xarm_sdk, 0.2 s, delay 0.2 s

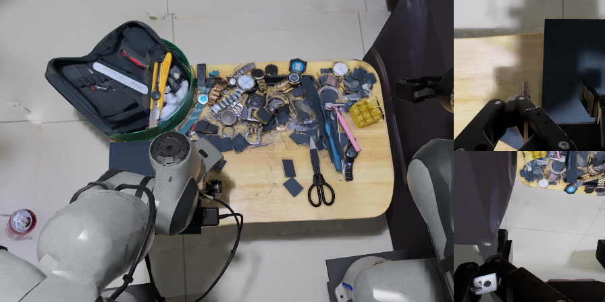R 354 -353 417, 50 -1 -86, -3 100 -3, 88. L 254 86 56, -11 -5 -99, 10 99 -6, 56. Camera 71 33 1222, 24 -3 -97, -13 -99 0
right.set_servo_cartesian([354.3, -352.9, 417.3, -178.1, 30.2, -177.4])
right.set_gripper_position(850)
left.set_servo_cartesian([254.1, 85.8, 55.7, -176.6, -6.2, 173.6])
left.set_gripper_position(546)

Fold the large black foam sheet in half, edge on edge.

left.set_servo_cartesian([255.9, 81.5, 43.9, -176.6, -6.3, 173.1])
left.set_gripper_position(319)
